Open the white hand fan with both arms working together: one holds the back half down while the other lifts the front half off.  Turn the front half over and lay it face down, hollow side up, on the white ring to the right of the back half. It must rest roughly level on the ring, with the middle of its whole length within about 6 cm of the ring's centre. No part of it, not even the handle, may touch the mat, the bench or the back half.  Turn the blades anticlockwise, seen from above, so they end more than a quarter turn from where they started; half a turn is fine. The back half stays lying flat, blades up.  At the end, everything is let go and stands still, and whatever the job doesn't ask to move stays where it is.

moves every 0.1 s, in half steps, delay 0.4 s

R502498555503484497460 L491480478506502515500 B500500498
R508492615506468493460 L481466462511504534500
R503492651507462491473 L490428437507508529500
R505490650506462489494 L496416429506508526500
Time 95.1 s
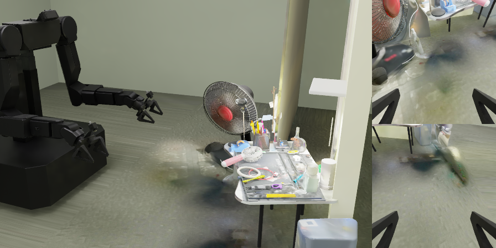C519 R416676643575552460460488409099e304655683 L465677770582552476465512407099e359655817

R510484653508462488500 L486430432507506529500
R510482653509462490500 L481440434509506533500
R508484652509462490500 L485440433508508531500
R506498652509462490500 L490452435508508531500
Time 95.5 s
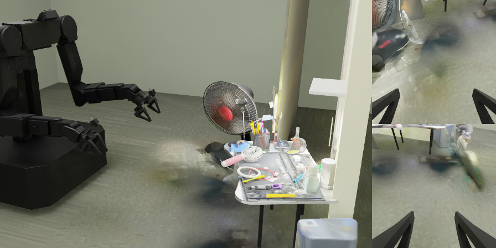C519 R417676665584550480482491402057e300655685 L461670763564575481460511409099e366654812

R503496595509478495500 L495472459503504518500
R501490540506494500500 L497490486503502507500e503480481
R501484564506486498500 L481482479506502521500e679338645
R503480619506470493500 L473464459511502539500
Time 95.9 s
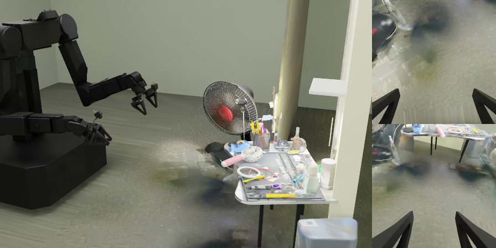C519 R419675693589545505508495400057e298656688 L457658751542589484453506412099e378650803

R505480657509460490500 L489448489541510538500e784186612
R505484657510460492500 L494448507545504545500e729190535
R508490591505478496500 L498484533542496531500e626290504
R509492533502494499500 L512504542530492512500e549394500
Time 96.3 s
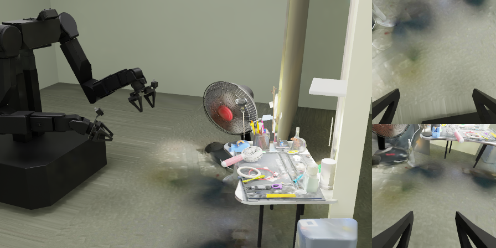C519 R419674707589543517521497402057e299655690 L452653736531592474448493415099e395635805

R512486504 L511518534512494504500
R511486502 L504520522505496502500
R511486502 L504514516
R511486502 L506508515
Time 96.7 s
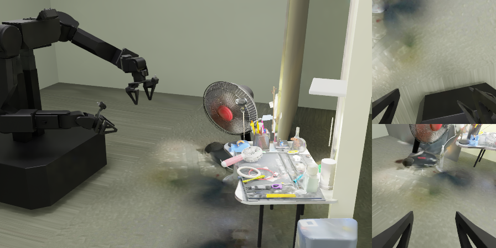C519 R417675727585540535538500408057e301656692 L451643734513599490445499416099e425601812

R510488503 L506508515
R505492502 L505508513
R503496501 L503506507
hold
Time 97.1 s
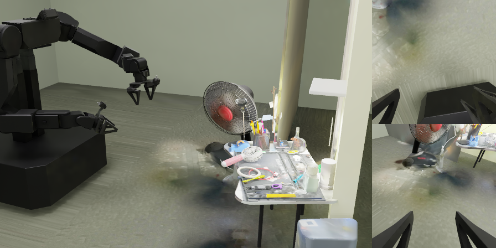C519 R418674727585539535538500407057e301656692 L452645735512599491446499416099e426599812

hold
hold
hold
hold
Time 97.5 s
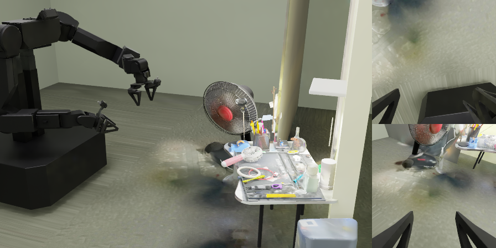C519 R419673727585539535538500407057e302656693 L452646737512599492447500415099e426599813

B505500500
B510499500
B515499500
B518498500
B520498500
B520497500
B520497500
B520496500
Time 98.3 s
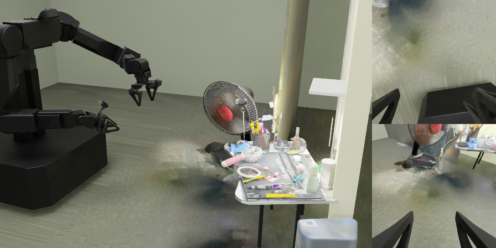C519 R421673726585539535538500407057e304656692 L454646736512599493447500415099e427599812

B520496500
B520496500
B520496500
B520497500
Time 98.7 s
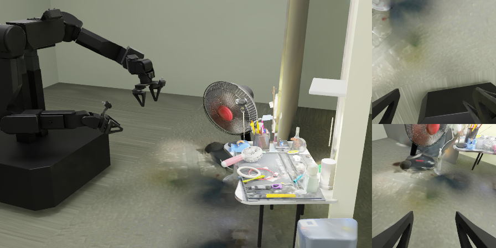C519 R426673724585539535538500407057e309656690 L459646734512599493447500415099e432599810

B520497500
B520497499
B520497500
B520496500
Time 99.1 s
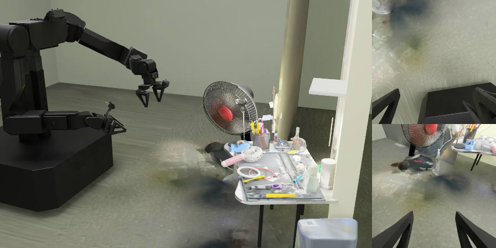C519 R430673722585539535538500407057e313656688 L463646732512599493447500415099e436599808

B520496500
B520496500
B520496500
B520497500
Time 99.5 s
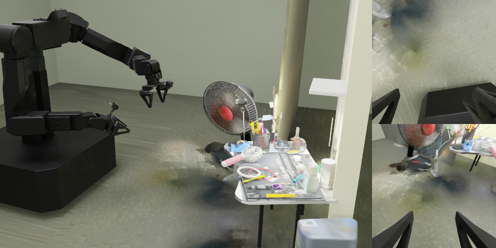C519 R434673720585539535538500407057e318656685 L467646730512599493447500415099e441599805

B520497500
B520497500
B520496500
B520496500
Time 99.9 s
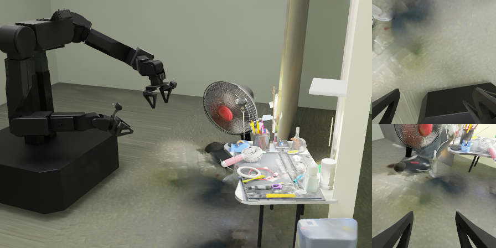C519 R439673717585539535538500407057e322656683 L472646727512599493447500415099e445599803

B520496500
B520496500
B520497500
B520497500
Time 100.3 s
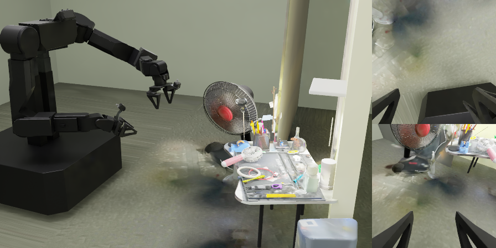C519 R443673715585539535538500407057e326656681 L476646725512599493447500415099e449599801

B520497500
B520496500
B520496500
B520496500
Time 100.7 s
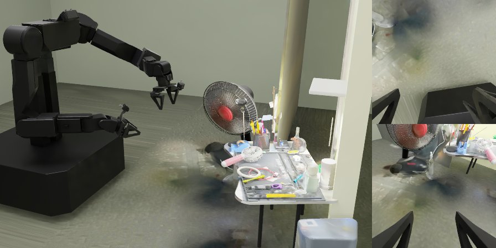C519 R447673713585539535538500407057e331656679 L481646723512599493447500415099e454599799

B520496500
B520497500
B520497500
B520497500
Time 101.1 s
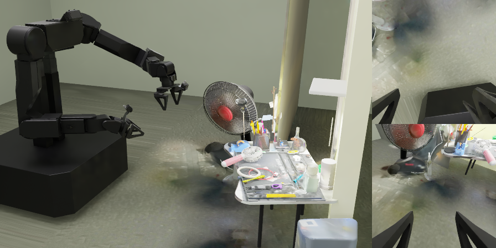C519 R452673711585539535538500407057e335656676 L485646721512599493447500415099e458599796

B520496500
B520496500
B520496500
B520496500
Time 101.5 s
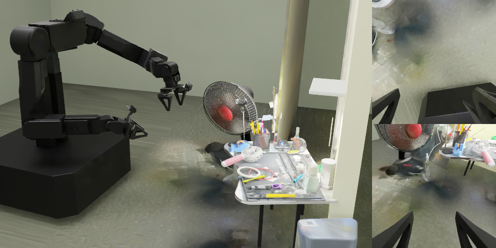C519 R456673708585539535538500407057e339656674 L489646718512599493447500415099e462599794

B520497500
B520497500
B520497500
B520496500
